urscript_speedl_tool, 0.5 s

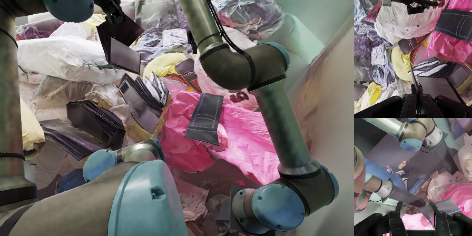R 78 407 599, -3 65 -76, -58 60 54, 46. L -193 262 576, 12 82 56, 5 56 -83, 3. Camera 867, -3 84 54, 100 3 0

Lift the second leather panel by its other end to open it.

speedl(in_tool([0.002, 0.004, 0.036, -0.01, 0.01, 0.00]), a=5) # right
rq_move(122) # right
speedl(in_tool([0.197, 0.125, -0.046, -0.16, 0.62, 0.62]), a=5) # left
rq_move(255) # left
